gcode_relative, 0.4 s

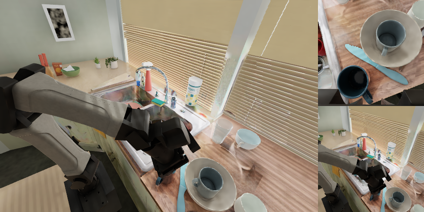R 232 -165 163, 51 -17 -85, -35 -94 -2, 35. Camera 47 -316 611, 53 60 -59, 77 -64 5

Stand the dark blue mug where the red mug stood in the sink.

G91 G1 X-2.9 Y5.0 Z-3.8 A0.0 B0.1 C0.4 S34.3
